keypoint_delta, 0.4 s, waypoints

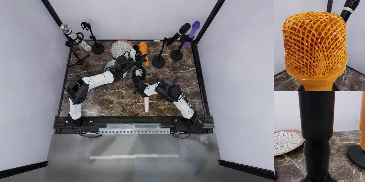R 29 947 555, 9 6 99, 100 -1 -8, 17. L 53 755 550, 76 -2 65, 64 -11 -76, 34. Camera 1034, 1 94 35, 100 -1 0

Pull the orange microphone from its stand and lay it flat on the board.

R502504501519501499484502501 L494469500478502527522494475
